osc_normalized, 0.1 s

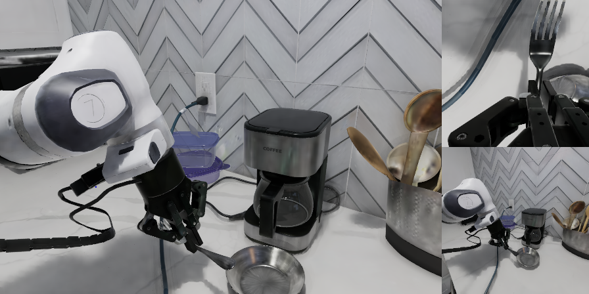R 564 -152 87, 18 -28 -94, 94 -23 25, 7. Camera 236 -417 416, 79 49 -36, 52 -85 -2

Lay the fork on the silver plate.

[0.014, -0.078, -0.009, -0.009, 0.001, -0.001, 0.99]
